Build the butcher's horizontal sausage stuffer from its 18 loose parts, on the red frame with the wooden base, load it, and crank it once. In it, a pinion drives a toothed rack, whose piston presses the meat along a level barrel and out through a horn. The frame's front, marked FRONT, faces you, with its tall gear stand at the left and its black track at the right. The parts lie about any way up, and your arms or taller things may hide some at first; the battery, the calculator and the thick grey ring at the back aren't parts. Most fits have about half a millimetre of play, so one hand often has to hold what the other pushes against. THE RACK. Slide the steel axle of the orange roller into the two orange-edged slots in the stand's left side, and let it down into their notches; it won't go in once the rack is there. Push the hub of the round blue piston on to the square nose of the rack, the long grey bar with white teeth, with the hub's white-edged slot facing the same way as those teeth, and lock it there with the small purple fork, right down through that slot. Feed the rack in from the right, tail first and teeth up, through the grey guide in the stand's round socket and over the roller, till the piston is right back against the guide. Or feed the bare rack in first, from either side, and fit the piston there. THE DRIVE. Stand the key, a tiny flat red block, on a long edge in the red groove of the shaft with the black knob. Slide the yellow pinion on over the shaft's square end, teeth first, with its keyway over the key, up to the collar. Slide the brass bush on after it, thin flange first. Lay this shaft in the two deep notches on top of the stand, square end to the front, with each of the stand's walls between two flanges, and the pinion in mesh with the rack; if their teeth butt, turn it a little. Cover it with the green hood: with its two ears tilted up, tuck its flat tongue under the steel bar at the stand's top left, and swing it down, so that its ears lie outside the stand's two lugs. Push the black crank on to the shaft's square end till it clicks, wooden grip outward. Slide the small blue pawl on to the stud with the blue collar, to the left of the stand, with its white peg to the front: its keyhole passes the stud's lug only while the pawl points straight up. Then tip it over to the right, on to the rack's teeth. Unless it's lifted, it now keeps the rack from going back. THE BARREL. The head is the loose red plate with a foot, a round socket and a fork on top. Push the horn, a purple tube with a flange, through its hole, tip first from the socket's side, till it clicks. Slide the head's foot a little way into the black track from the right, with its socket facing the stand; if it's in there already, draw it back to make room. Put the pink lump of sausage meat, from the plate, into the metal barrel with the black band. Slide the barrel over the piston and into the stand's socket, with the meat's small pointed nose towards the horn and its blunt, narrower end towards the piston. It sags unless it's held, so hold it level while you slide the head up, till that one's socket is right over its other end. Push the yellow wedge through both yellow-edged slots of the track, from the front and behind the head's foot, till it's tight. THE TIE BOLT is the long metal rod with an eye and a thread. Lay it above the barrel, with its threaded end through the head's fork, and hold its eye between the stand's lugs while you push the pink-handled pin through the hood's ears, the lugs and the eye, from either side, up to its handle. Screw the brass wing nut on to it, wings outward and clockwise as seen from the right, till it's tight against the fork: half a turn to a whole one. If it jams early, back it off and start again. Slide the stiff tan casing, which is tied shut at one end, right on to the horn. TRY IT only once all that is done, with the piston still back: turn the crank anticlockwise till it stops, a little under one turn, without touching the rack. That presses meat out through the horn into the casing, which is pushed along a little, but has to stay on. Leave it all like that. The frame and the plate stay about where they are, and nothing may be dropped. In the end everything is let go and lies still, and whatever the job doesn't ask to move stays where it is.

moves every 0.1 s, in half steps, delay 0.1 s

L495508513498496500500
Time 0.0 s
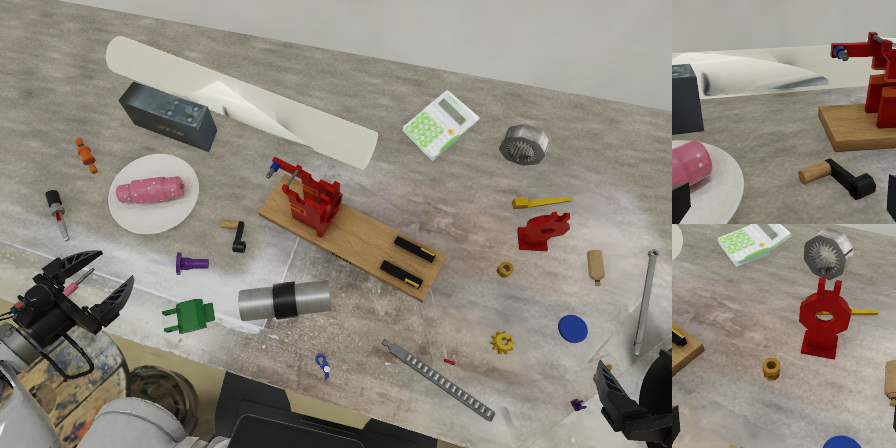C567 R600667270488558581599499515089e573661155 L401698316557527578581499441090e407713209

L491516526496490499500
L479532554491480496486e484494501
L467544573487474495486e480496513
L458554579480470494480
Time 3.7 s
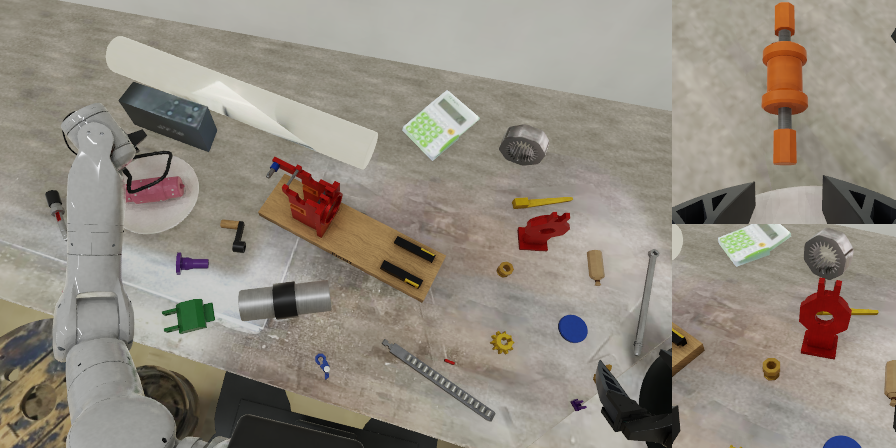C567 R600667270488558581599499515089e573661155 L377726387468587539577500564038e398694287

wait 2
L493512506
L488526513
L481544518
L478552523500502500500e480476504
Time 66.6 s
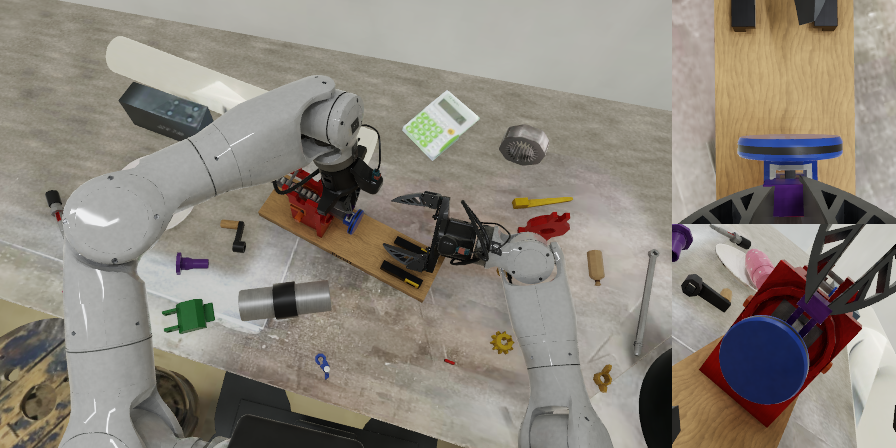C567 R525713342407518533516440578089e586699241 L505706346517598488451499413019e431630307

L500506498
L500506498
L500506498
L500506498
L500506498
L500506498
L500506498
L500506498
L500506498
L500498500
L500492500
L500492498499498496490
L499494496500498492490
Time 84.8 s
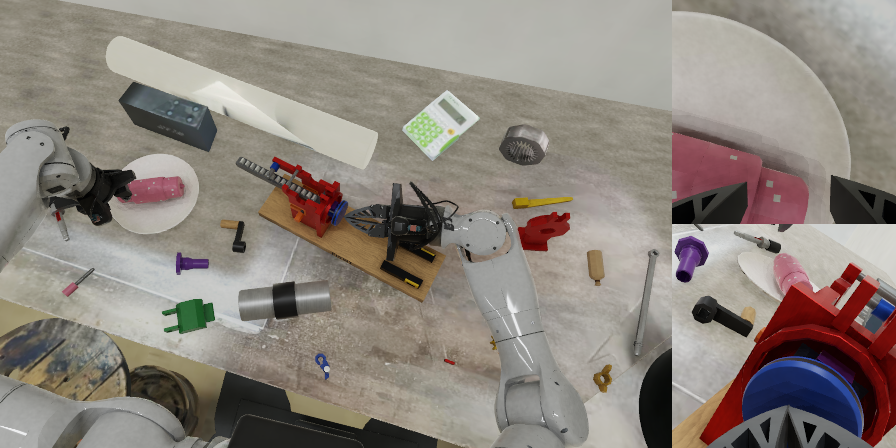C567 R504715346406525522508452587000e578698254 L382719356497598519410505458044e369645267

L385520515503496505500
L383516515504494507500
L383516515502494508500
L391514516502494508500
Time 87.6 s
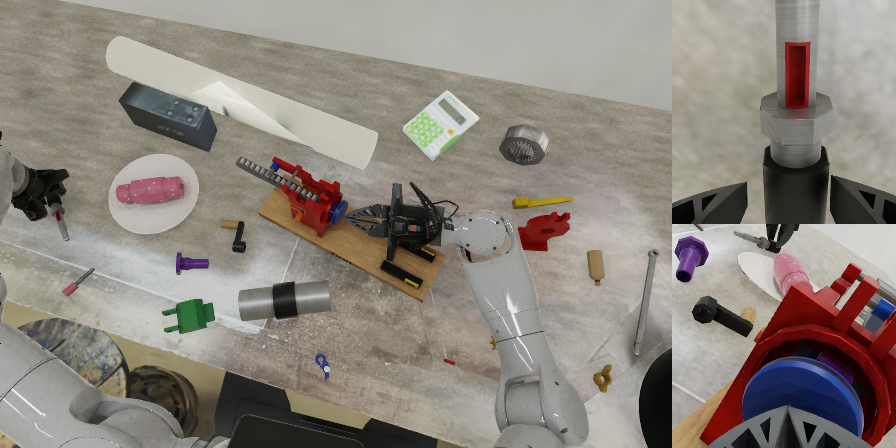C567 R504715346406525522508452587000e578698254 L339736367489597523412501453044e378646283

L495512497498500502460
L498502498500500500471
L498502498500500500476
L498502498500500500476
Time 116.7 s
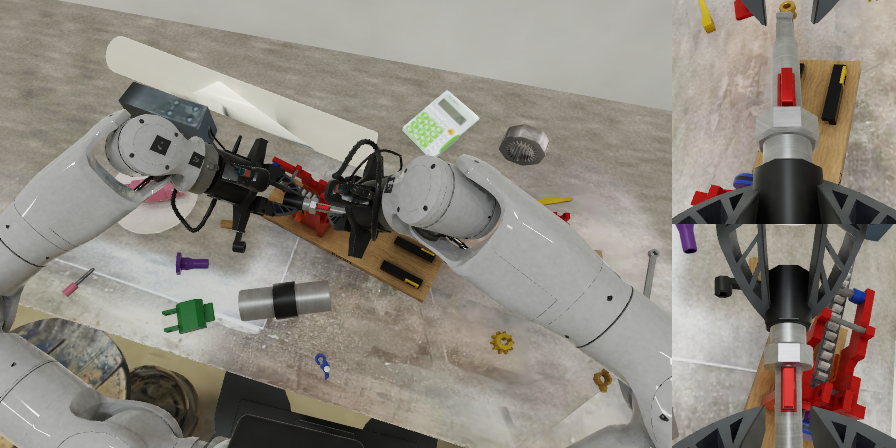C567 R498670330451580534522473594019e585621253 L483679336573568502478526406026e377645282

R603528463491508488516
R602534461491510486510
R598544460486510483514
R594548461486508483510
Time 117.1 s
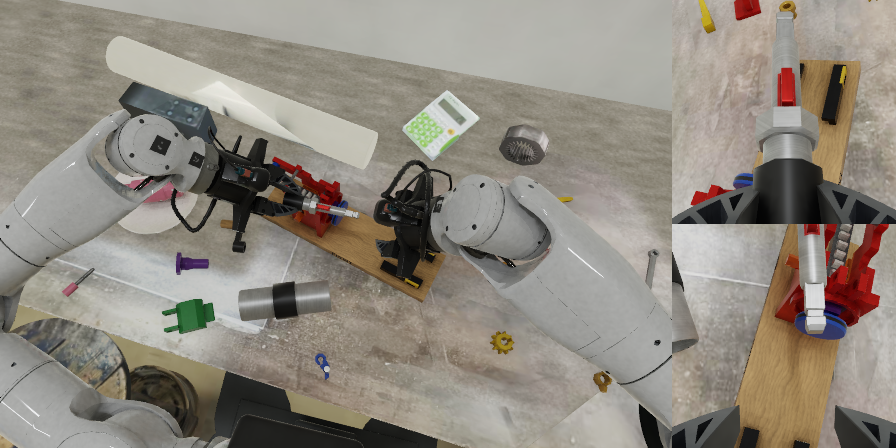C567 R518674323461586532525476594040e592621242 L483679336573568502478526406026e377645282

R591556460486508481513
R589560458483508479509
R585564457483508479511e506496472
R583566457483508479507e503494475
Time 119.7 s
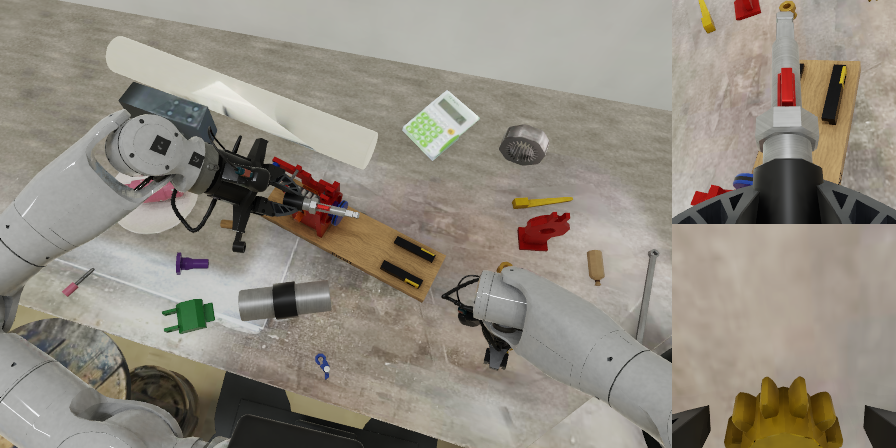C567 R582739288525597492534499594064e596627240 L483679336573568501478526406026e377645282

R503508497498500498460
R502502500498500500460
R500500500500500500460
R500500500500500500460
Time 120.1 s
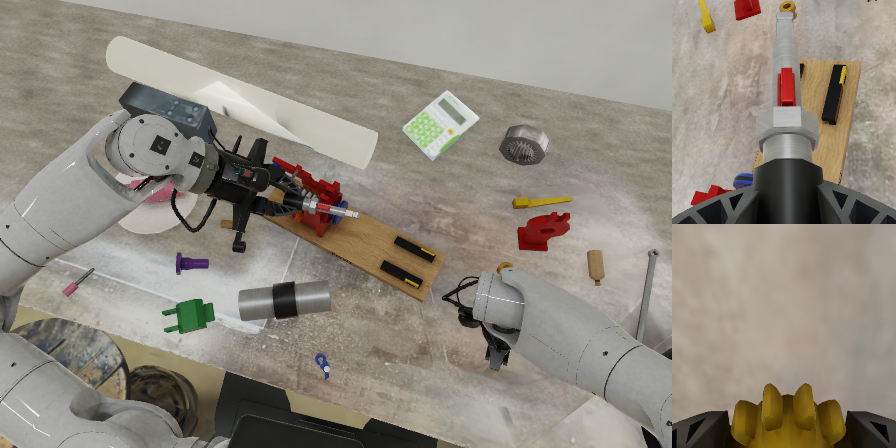C567 R583740287525596491533500594045e595627242 L483679336573568501478526406026e377645282

R500502500500500500460
R500502500
R500500498
R500500498
hold
R502502500
R502502500
R500484500 L498502500492500500490
R500466500 L498504500485500499490
R487450517508494507490 L500508500472500496490
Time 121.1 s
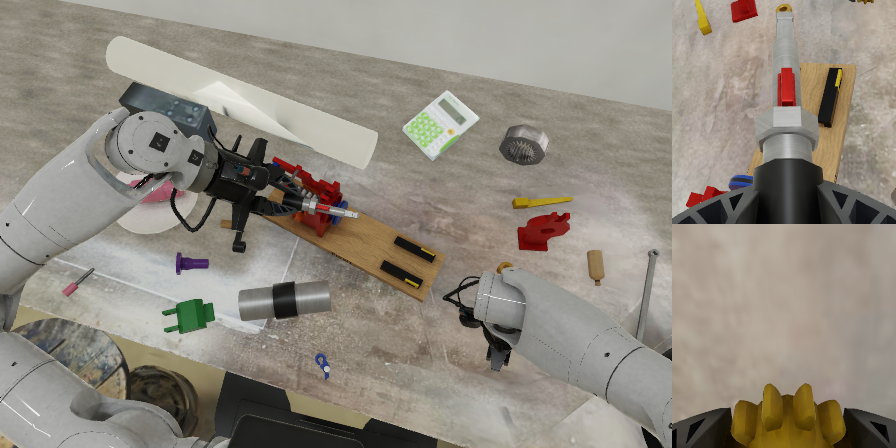C567 R583738287525596491534500594045e595625240 L483679336574568499477523405026e378645283

R476444532513488513490 L500510498461502492490
R457438556527474523490e506478443 L500510502468500495490
R442438574539464530490e517496429 L501508504479500496490
R438438571543456527490 L502504500489502498490
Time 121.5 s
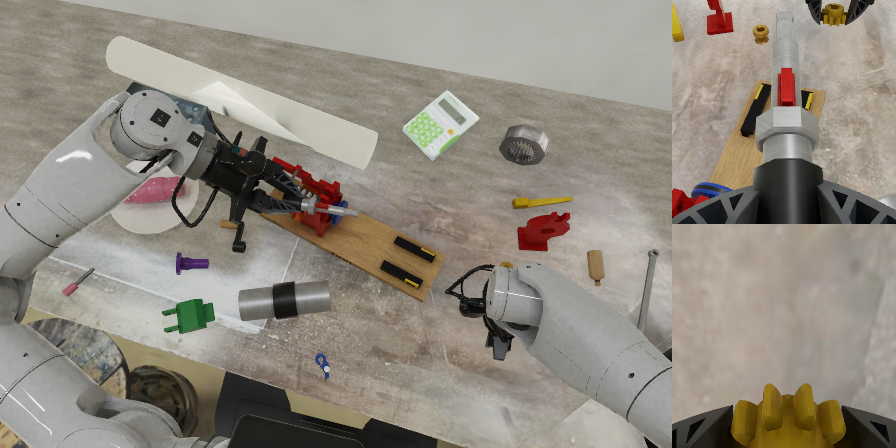C567 R576727296512599508520490597045e596622231 L483679336576563484477503403026e381645286

R438442565545454521490 L500504502
R438446554546452514490
R439450550546450513490
R440454544545448509490
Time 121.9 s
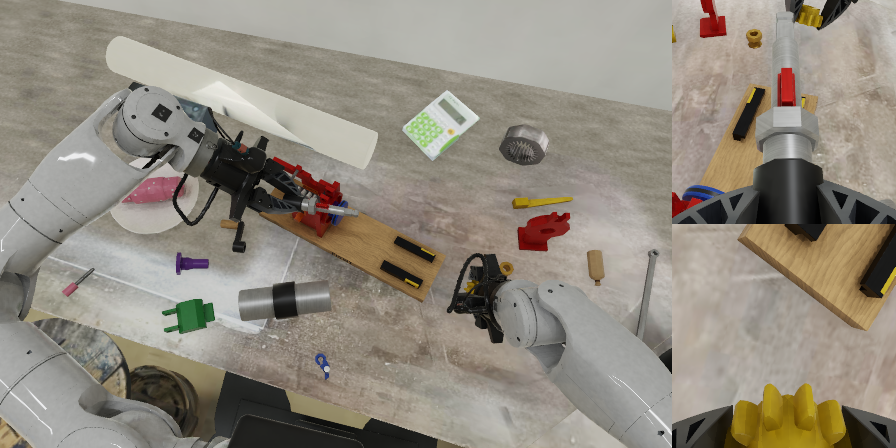C567 R563715310490591540488459590045e600627218 L483680336577562482477500403026e382645287

R443454539546448504490e521568456
R442456535546450502490e521574463
R442456533548450502490
R445458528547452500490
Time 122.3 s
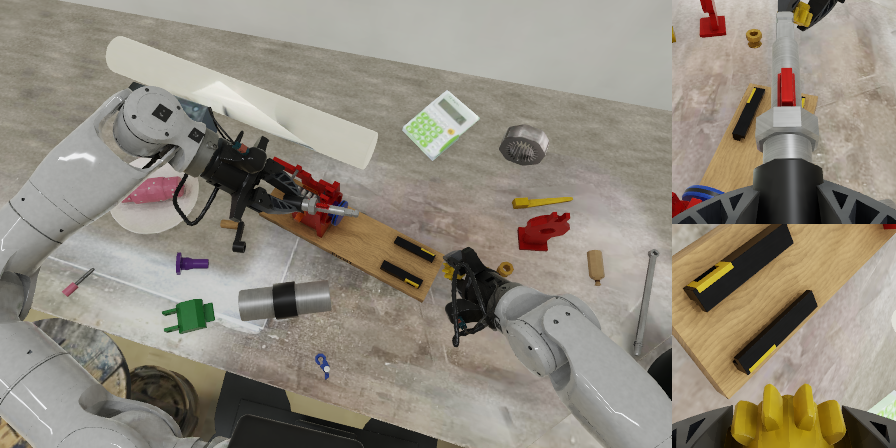C567 R551705318468573561458432560045e604639210 L483680336577562482477500403026e382645288

R446458526547452500490
R450460523545456498490
R456466522543460499490
R457468518541462499490
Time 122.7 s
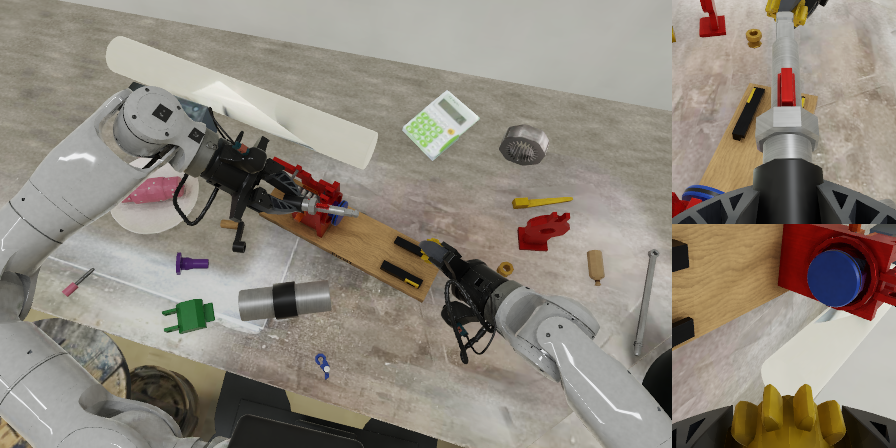C567 R540697323448553567445419521045e605646208 L483680336577562482477500403026e382645288

R461472517538464498490
R459468517541464499490
R457466518543466501490
R453464518544466507490
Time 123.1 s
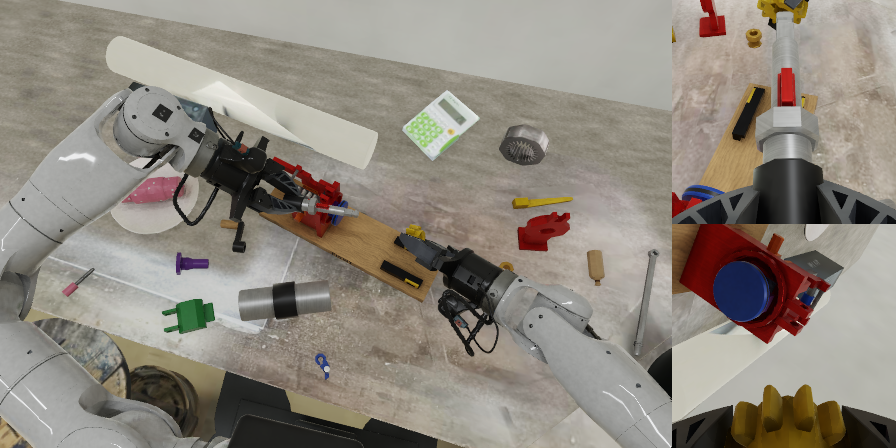C567 R529688327427529562446420474045e604640218 L483680336577562482477500403026e382645288

R447460518547464508490
R443456519548466512490
R439450520549466518490
R452462517536476517490
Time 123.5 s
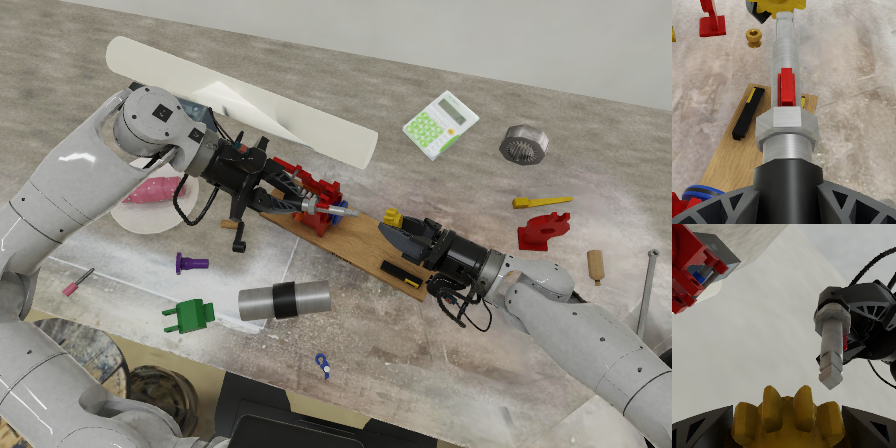C567 R518677330412501547465433435045e601637235 L483680336577562482477500403026e382645288

R466476514523486513490
R483486508512494508490
R495498505
hold
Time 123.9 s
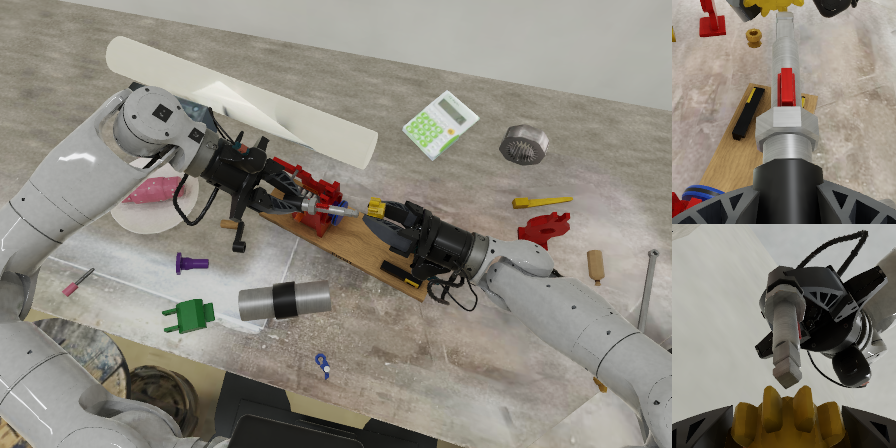C567 R512673332408488538476441423045e598639245 L483680336577562482477500403026e382645288

hold
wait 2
R491504498
R487508495500500502490
R482512494501502504490
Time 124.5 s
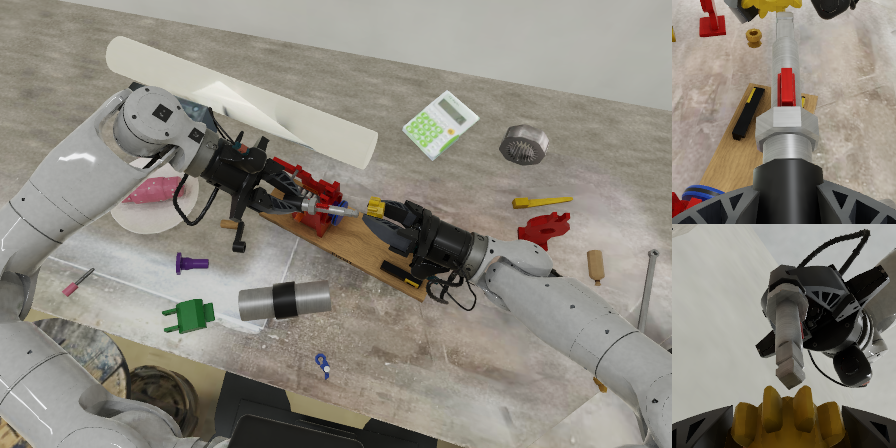C567 R512673332408487538476442422045e598639246 L483680336577562482477500403026e382645288

R482512494
R487508495
R495504497
R498502500
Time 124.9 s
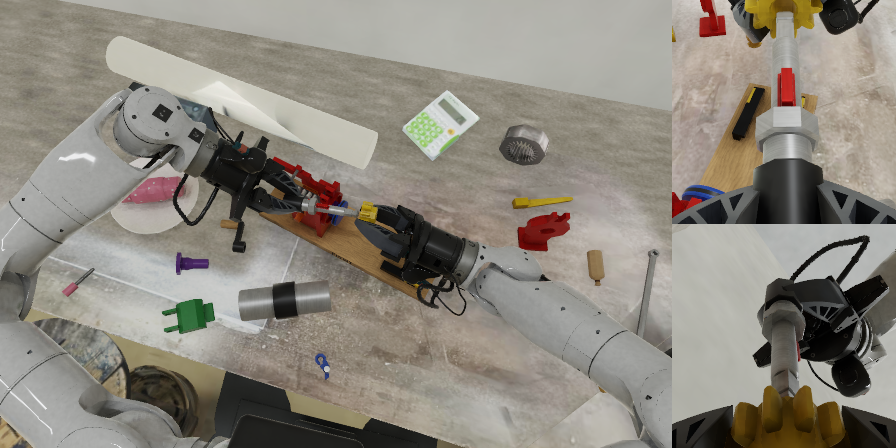C567 R509675331409485539476442422045e597640247 L483680336577562482477500403026e382645288

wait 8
R494500501
R486502503
R482502504
R480502502
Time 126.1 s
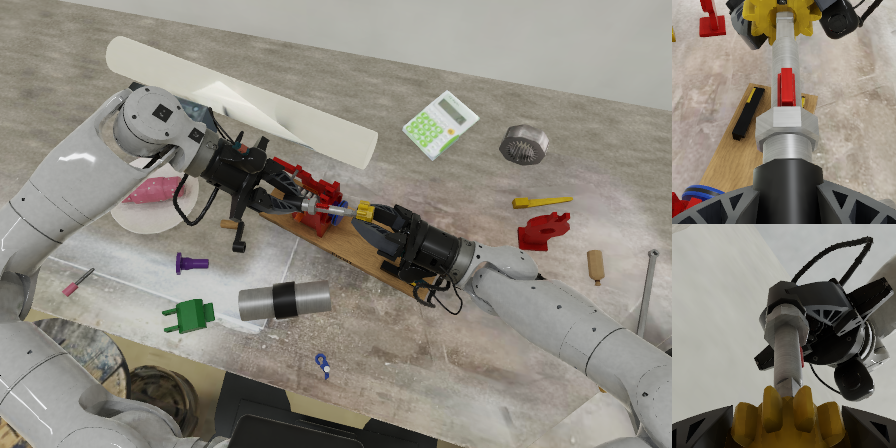C567 R508675331409485539476442422045e597640248 L483680336577562482477500403026e382645288

R488500501
R496500499
hold
hold
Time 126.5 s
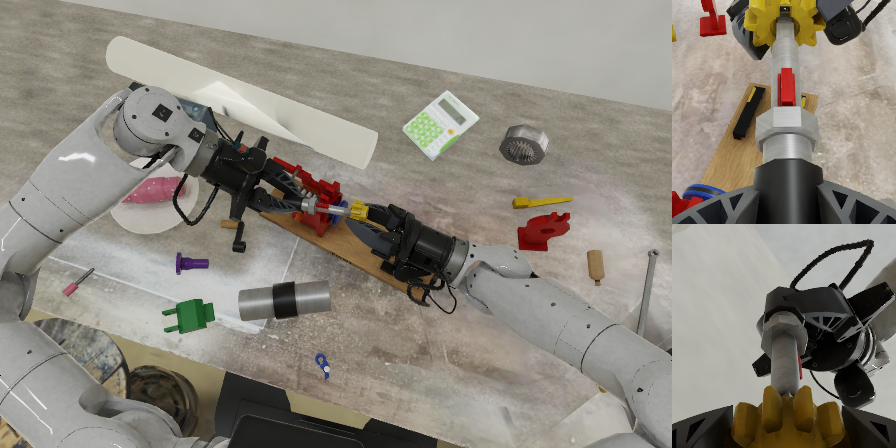C567 R505675332409486539476442422045e596640250 L483680336577562482477500403026e382645288

R486500503
R475502506
R461502509
R457504509500498502490
R459504509
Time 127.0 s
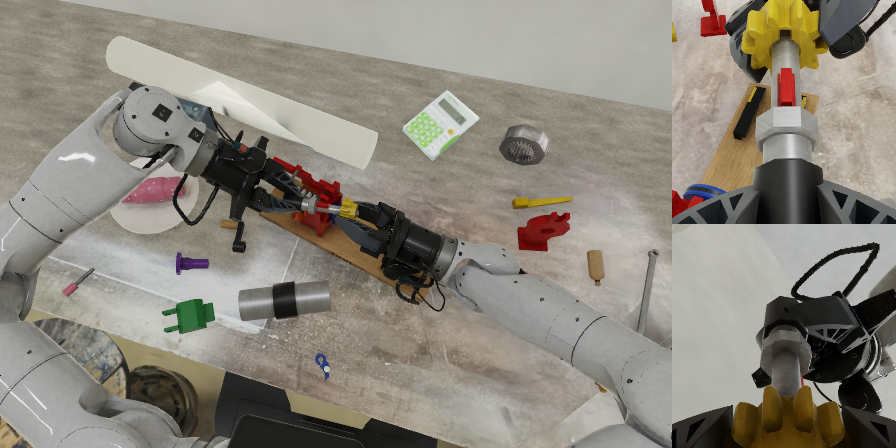C567 R500676333409485539476442422045e594640253 L483680336577562482477500403026e382645288

R465504508
R480502504
R490498500 L503498497
hold
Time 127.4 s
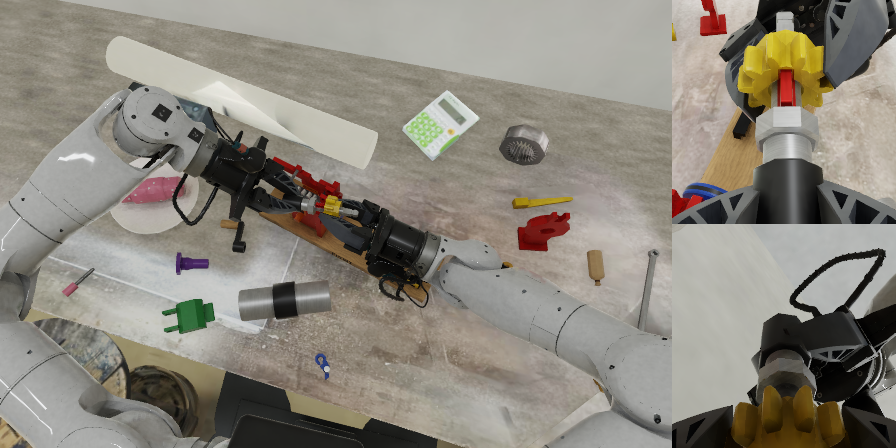C567 R494676334409485538477442422045e591641258 L483680336577562482477500403026e382645288

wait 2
R494500501
R488500503
R484500503
R485500505
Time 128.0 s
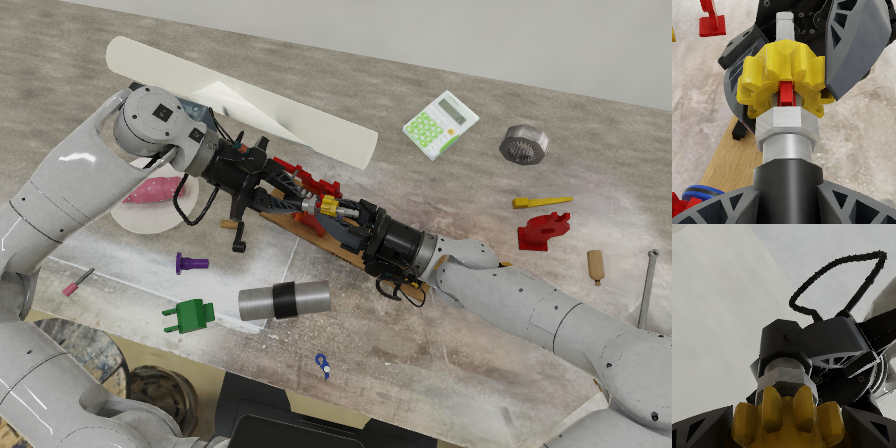C567 R493677335409485538477442422045e590641259 L483680336577562482477500403026e382645288

R485500505500502502490
R487500505
R490500502
R494498499
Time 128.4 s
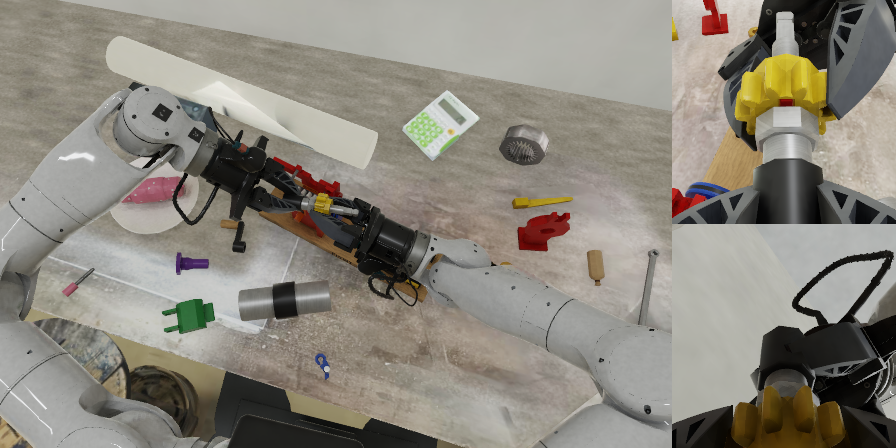C567 R490677336409484539477441422045e589641260 L483680336576562482477501403026e382645288

R495498497 L501500496
L501500496
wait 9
R498500498500500500517
R498500498500500500517
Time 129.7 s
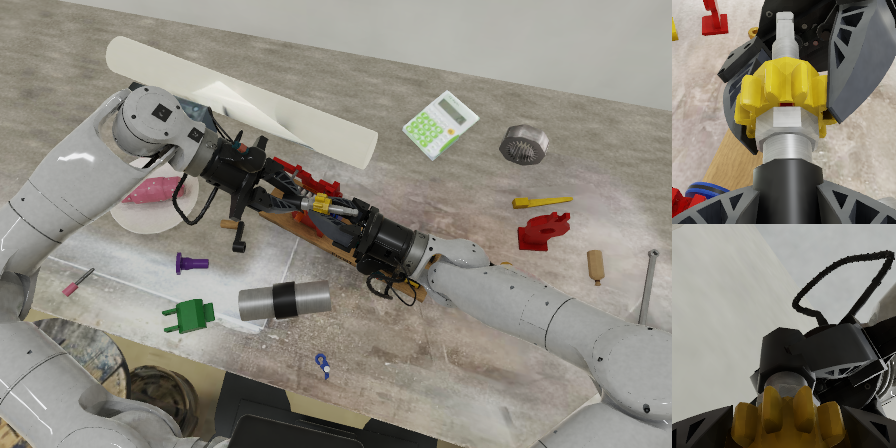C567 R490677336409484539477441422046e589641261 L482680336577562482477500403026e382645288

R498500498502498500514
L497500505
L497500505
L499500504
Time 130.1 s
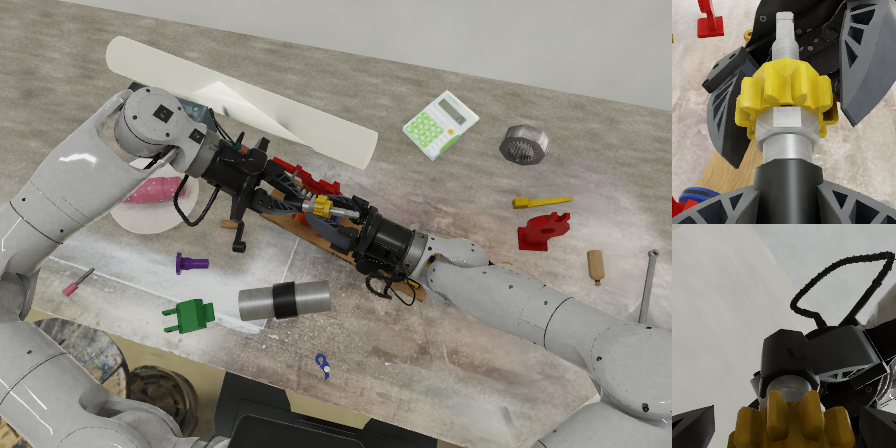C567 R489677335409484539477442422061e589641261 L483680335577562481476500403026e382645288

hold
R517504492
R532506487 L497500503
R548518477492504500500 L497500503
R554528468485506499500
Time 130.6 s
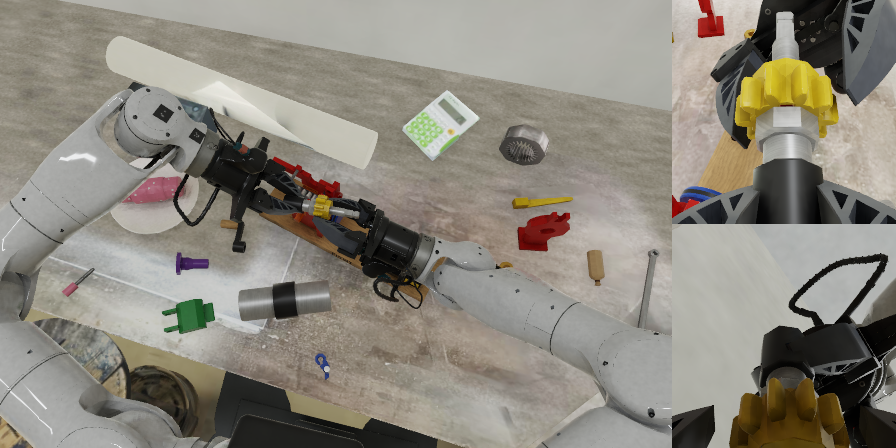C567 R492677334409484538477442422061e590642259 L483680336577562481476500403026e382645288

R570554474476516483493
R583572486466526468493
R592570500471528461493
R596568510478524458500
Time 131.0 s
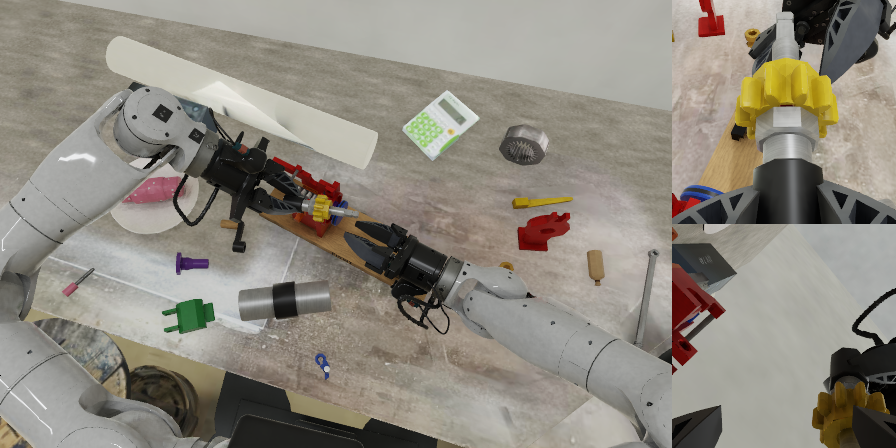C567 R506688330413502550462434436055e597638246 L483680336577562482476500403026e382645288

R601564513480520457500e514480444
R600564509480518457500e510484451
R606556506483518461500
R609556501485516460500
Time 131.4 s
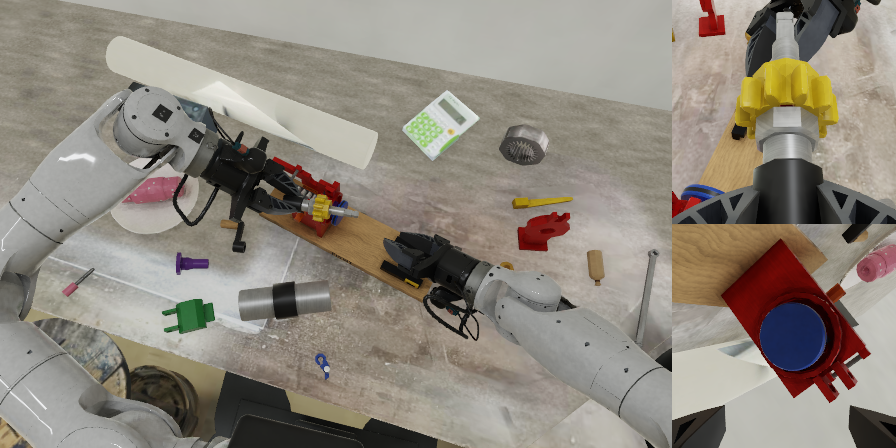C567 R526703332428537558433442454052e600633235 L483680336577562482477500403026e382645288

R611554494485514460500
R610550490483512461500
R613544484483512461500
R614540479485510460500
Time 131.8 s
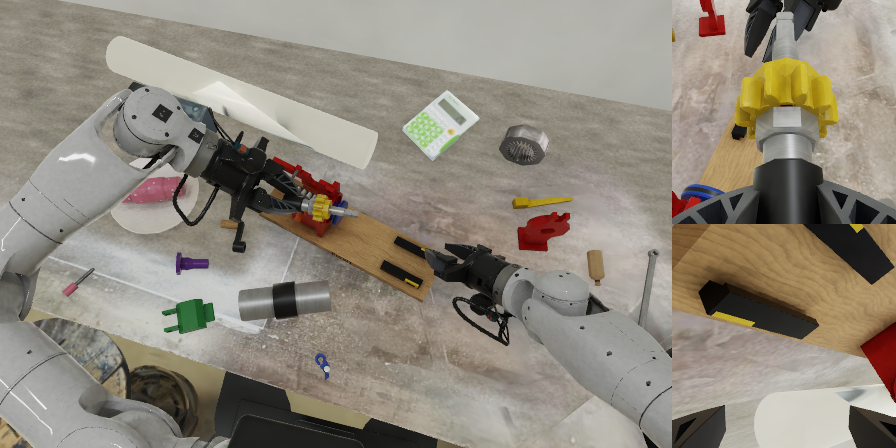C567 R551716330451565558413462468052e599628230 L483680336577562482477500403026e382645287

R615536475486510462500e495484479
R617532472486510462500e496484482
R608522470488508466500
R603518467488506466500
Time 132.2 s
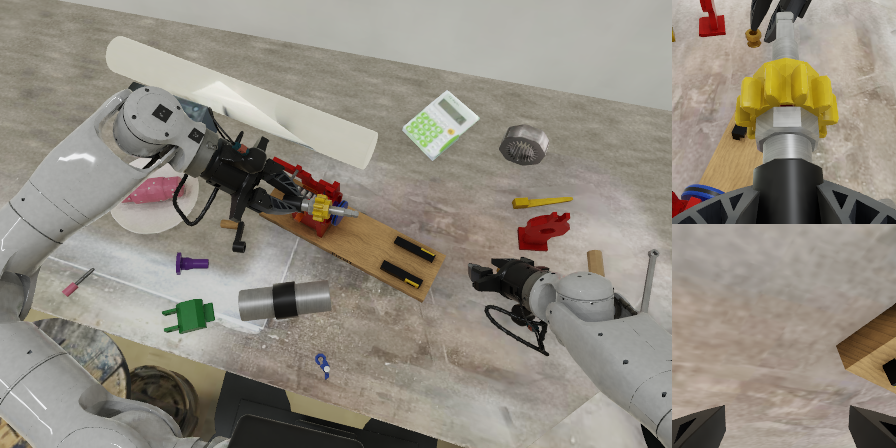C567 R574723325474581553404485477052e598624226 L483680336577562482477500403026e382645287

R578512473493504475500
R551508483494502483500
R527504490496502491500
R510500498
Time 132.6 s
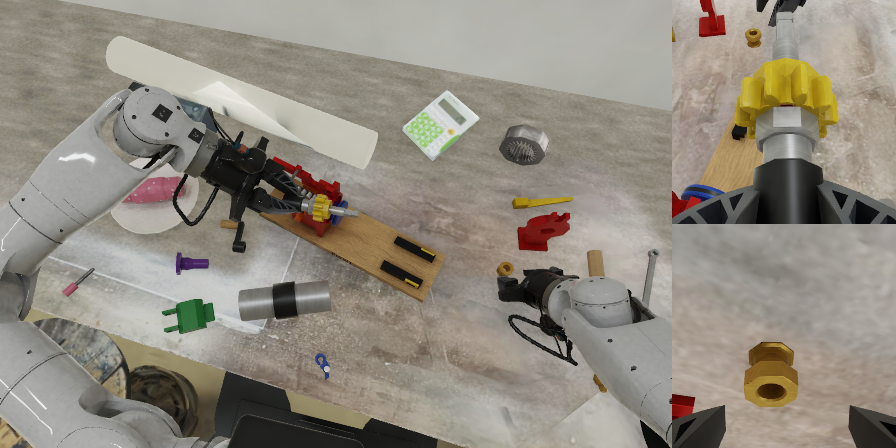C567 R587726320489586549402499479052e596620225 L483680336577562482477500403026e382645287

hold
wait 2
R501514506
R499526513500504500500
R497544525
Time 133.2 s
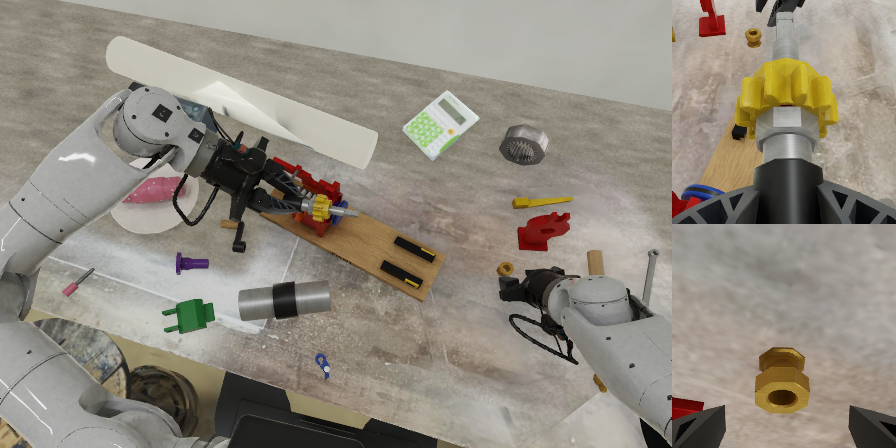C567 R588727321490587549402500480052e596621227 L483680336577562482477500403026e382645287

R495556532500504502500
R498550527
R496538521
R499518513500500498460
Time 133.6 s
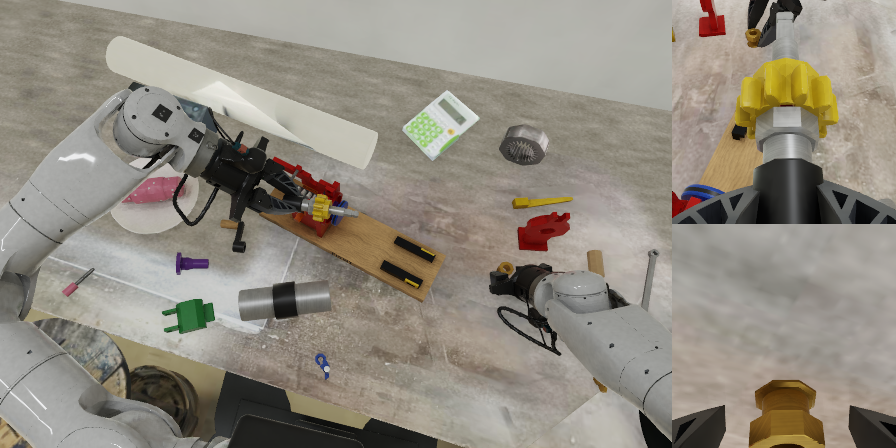C567 R587737326491587549402499482052e597626235 L483680336577562482477500403026e382645287

R501506504500500498460
R500500500500500500462
R500500500500502500473
R500500500500502500473
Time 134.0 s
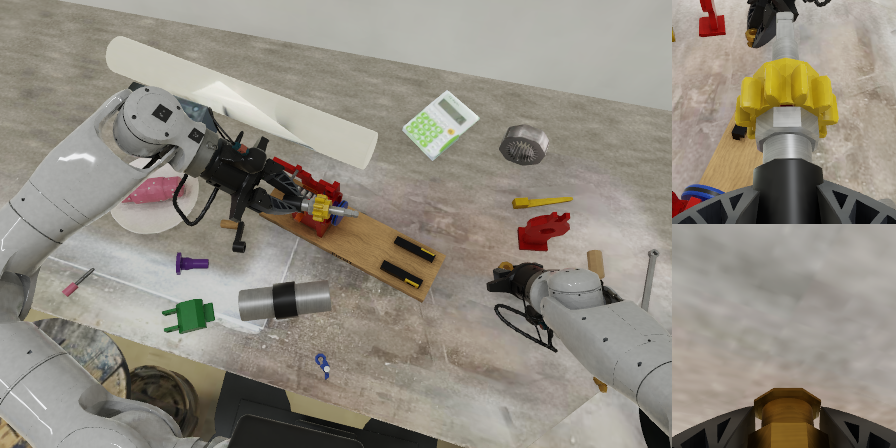C567 R587738327492587549402500483028e597627238 L483680336577562482477500403026e382645287

R500502498500500500473
hold
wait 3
R500486498 L502504502497500488490
R500470498 L504508501493500477490
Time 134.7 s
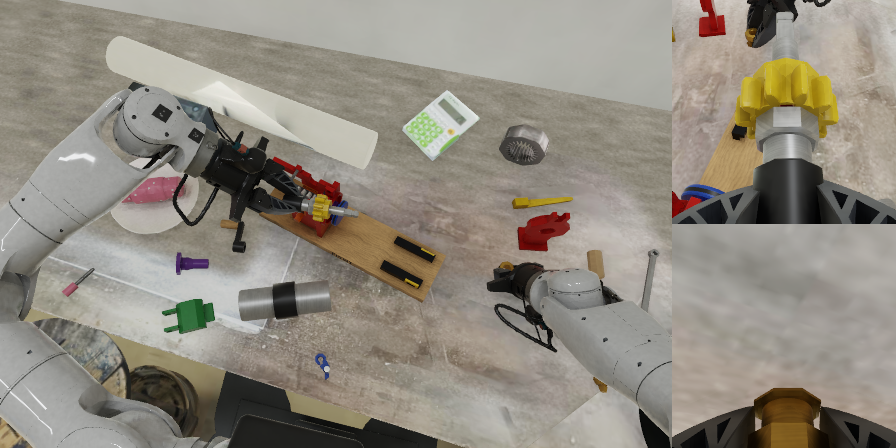C567 R588738327492587549401500483028e597627237 L483680336578560481476501403026e381646287

R486448503503498505490 L505522503487498460490
R472438504506496511490 L509528504484498444490
R446430506513494520490 L502532500484498456490
R424426506514492528490 L499526494488498472490
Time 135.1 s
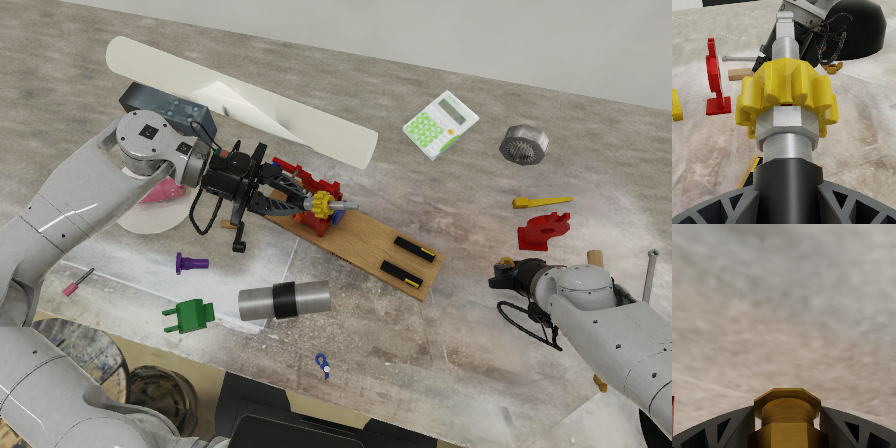C567 R583728327486585551402495481028e597624231 L485681336592532478476502403026e379652286

R413424507515490532490 L501510494493498485490
R413422507517490529490 L500508498
R413422507517490529490
R411422507517490531490
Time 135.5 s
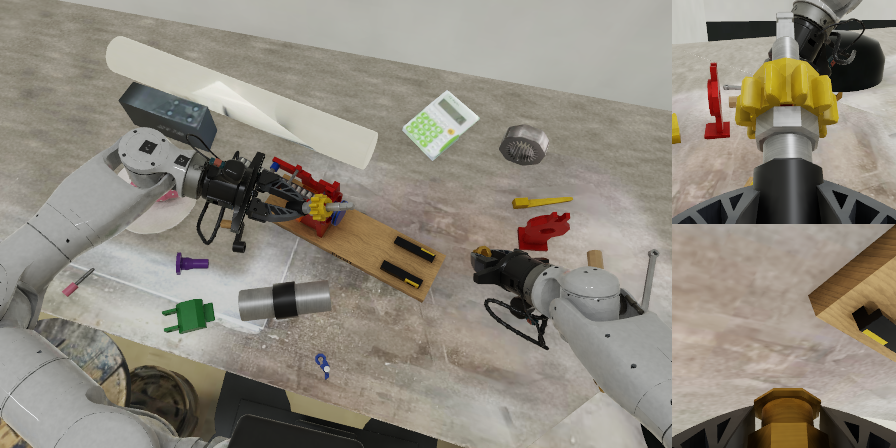C567 R566713328465574558407477473028e599624223 L484683335595523478477500403026e379655285

R412420509517490531490
R411420507515490532490
R411420507515488532490
R413420505515488532490e509524496
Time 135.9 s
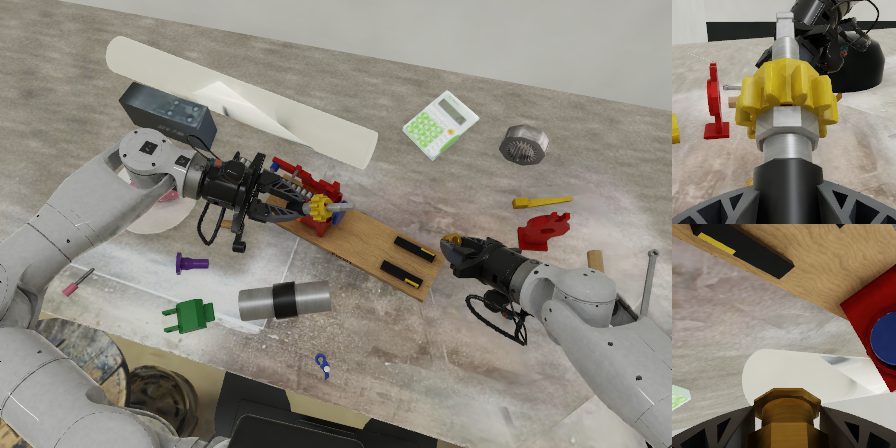C567 R548698329446557562416460463028e601627219 L485684335595522478477500403026e379655285

R413424505515488530490e509522504
R411422505515488532490
R411422503515486532490
R413424503513486530490
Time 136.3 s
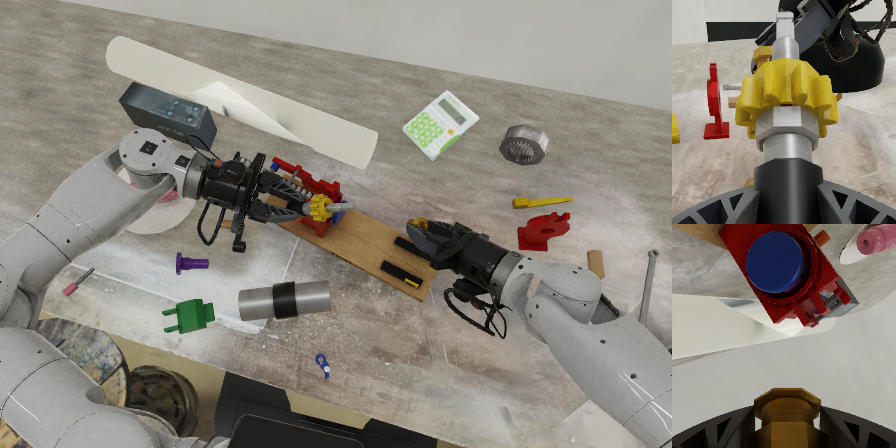C567 R530682330430536561430447451028e602630221 L485684335595522478477499403026e379655285

R416430502512488526490
R420436501511488524490
R443454500508490519490
R461470500505492513490
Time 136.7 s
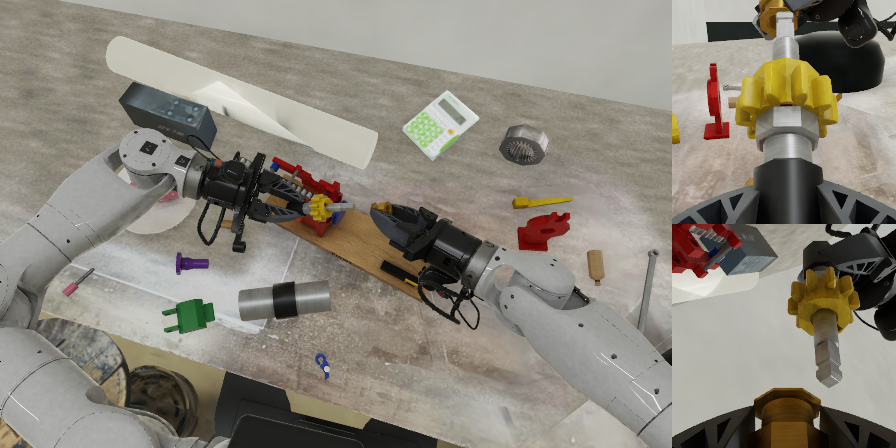C567 R514668331420517557446440442028e600629227 L485683335595522478477499403026e379655285

R482484502503496505490
R494494501
hold
hold
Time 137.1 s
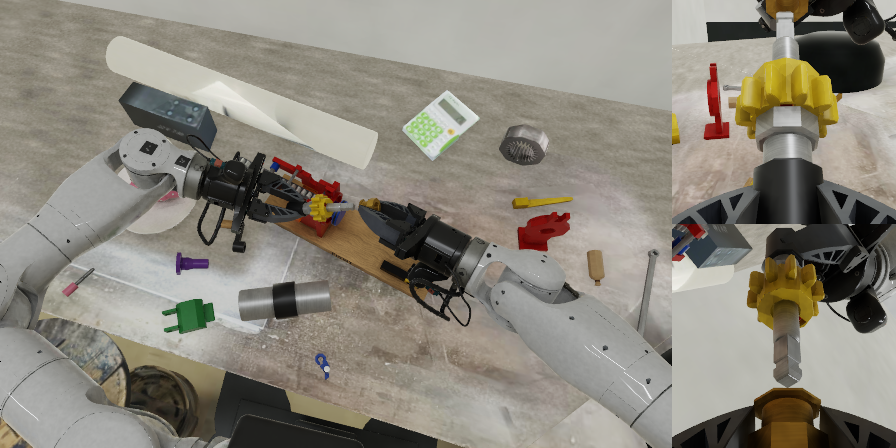C567 R510666331418513556450439439028e599628230 L485683335595522478477499403026e379655285

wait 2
R491502504
R481506506
R486506503
R494504501
R490506502
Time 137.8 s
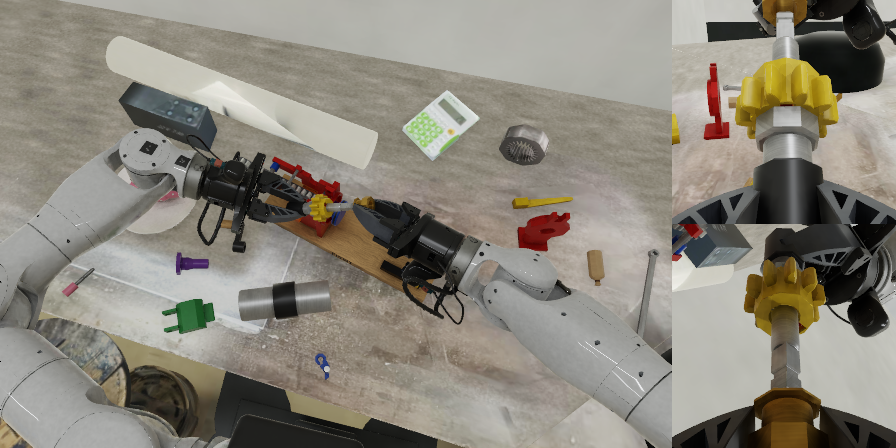C567 R508666332418513556449439439028e599628233 L485683335595522478477499403026e379655285

R484510503
R477514505
R470518504
R472516504
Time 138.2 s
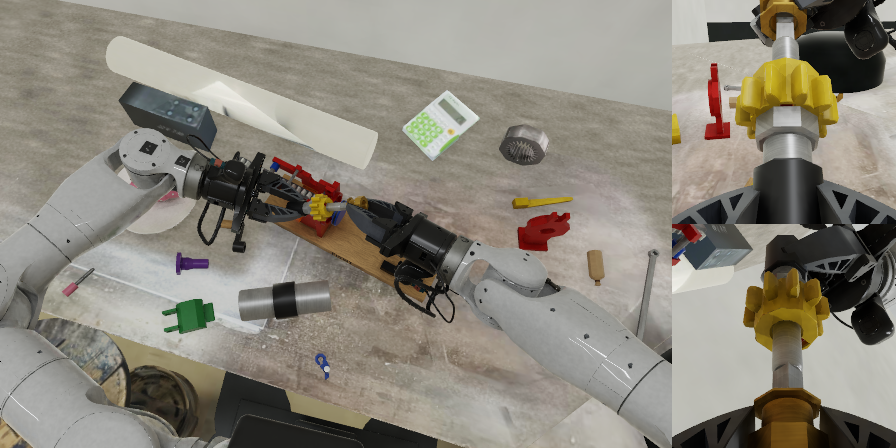C567 R506668333418512556449439439028e598627235 L485683335595522478477500403026e379655285

R476514503
R488508503
R496504501
hold
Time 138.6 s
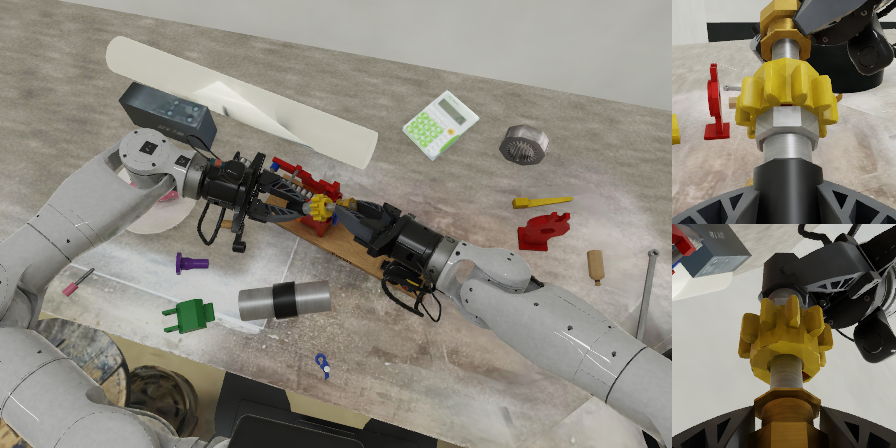C567 R501670333418513556449439439028e596627240 L485683335595522478477500403026e379655285

hold
R494504501
R488506503
R484508503
R484510503
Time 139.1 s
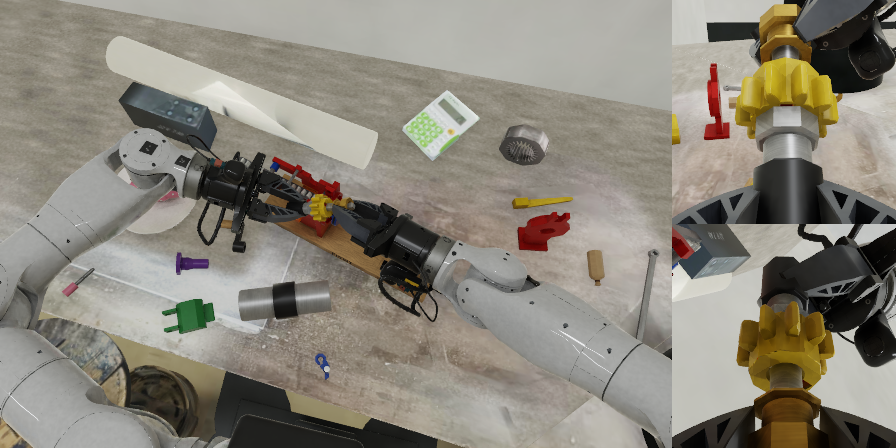C567 R500671334418512556449439439028e595627241 L485683335595522478477500403026e379655285

R484510503
R487508505
R493504504
hold
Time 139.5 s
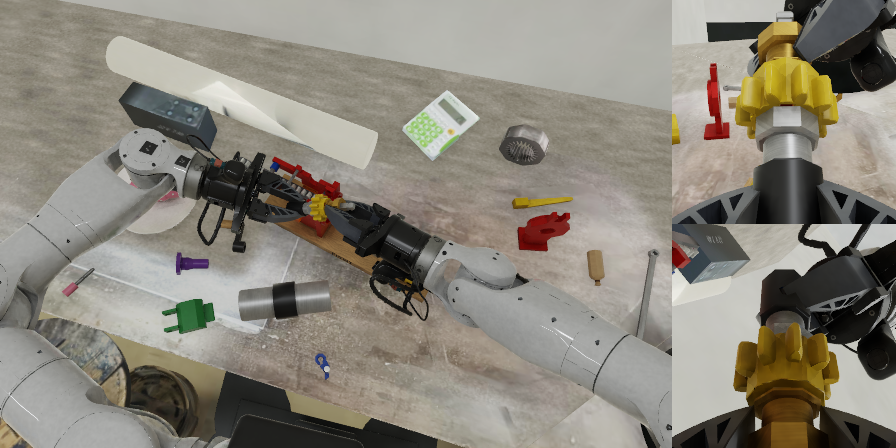C567 R497673334418513555450439439028e594626244 L485683335595522478477500403026e379655285

hold
hold
R500500500500500500517
R500500500500500500517
R500500500500500500514
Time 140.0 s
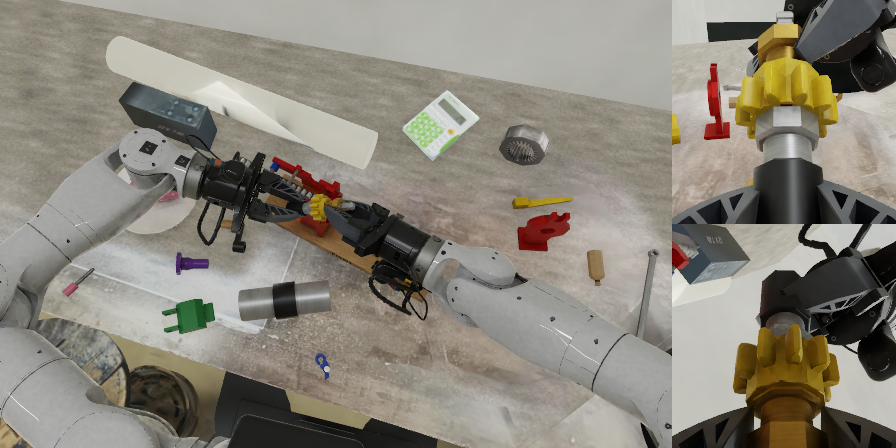C567 R497673334418512556450439439035e594626245 L485683335595522478477500403026e379655285

hold
hold
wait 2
R512500491
R525498484
